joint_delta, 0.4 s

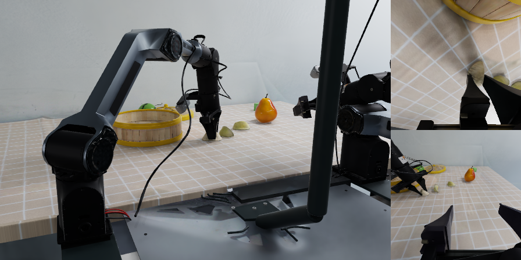R joints -1 1 2 -5 24 2, 171 -311 112, 92 -6 -39, -5 -100 5, 100. L joints -47 137 -121 -2 67 -102, 344 -98 23, 8 -16 -98, 81 -56 16, 25. Camera -547 330 293, 89 -37 -25, -39 -92 0

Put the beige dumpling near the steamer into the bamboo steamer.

L504496515500489499475
